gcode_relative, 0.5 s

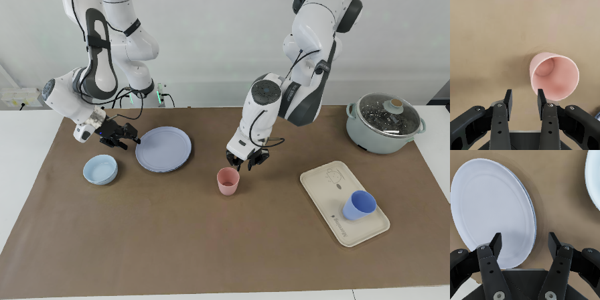R 417 -367 65, -4 47 -88, 6 -88 -47, 66. L 580 61 146, -1 -8 -100, 7 -99 8, 36. Camera 1024 -25 892, -57 3 -82, 3 100 1

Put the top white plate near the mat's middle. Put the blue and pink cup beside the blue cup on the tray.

T1 G91 G1 X0.0 Y0.0 Z0.0 A0.0 B0.0 C0.0 S66.3
T2 G91 G1 X-0.1 Y-0.9 Z-0.8 A0.0 B0.0 C0.0 S36.2
